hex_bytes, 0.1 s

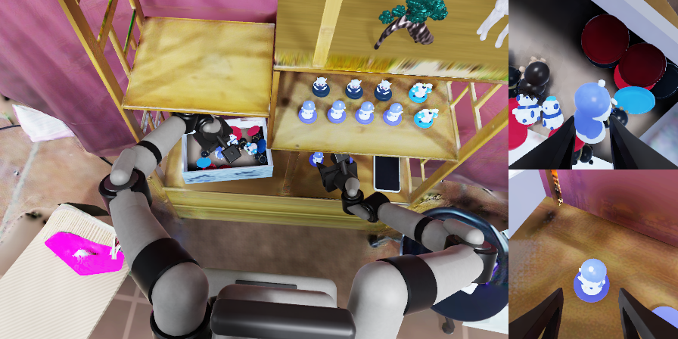R 229 1069 501, -37 50 78, 90 0 43, 46. L -105 1065 545, 2 100 -3, -78 0 -62, 28. Camera 1135, 1 91 41, 100 -1 0

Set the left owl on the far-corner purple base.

80080080080080080079E800800800800800800BDA
